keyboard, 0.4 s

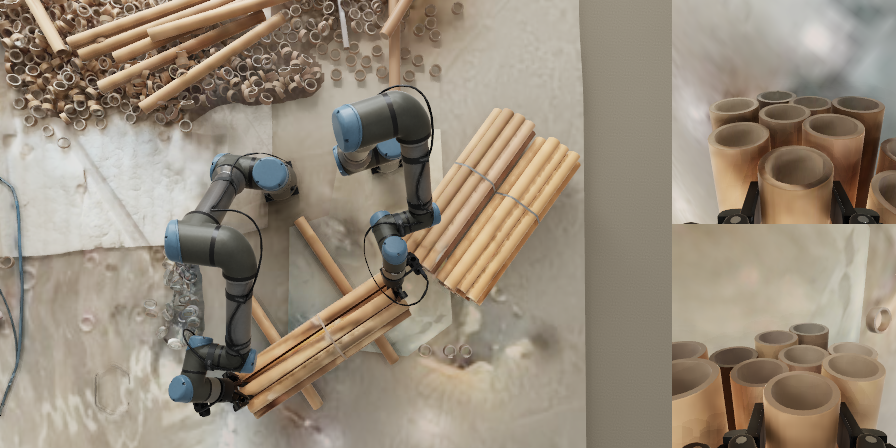R 222 1464 -223, 13 82 -56, 47 -55 -69, 46. L -301 1458 -571, 47 81 -34, -46 56 69, 46. Camera 1624, 1 100 2, 100 -1 0

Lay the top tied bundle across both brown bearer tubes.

R> f1 w1 x40 L> f1 w1 x40
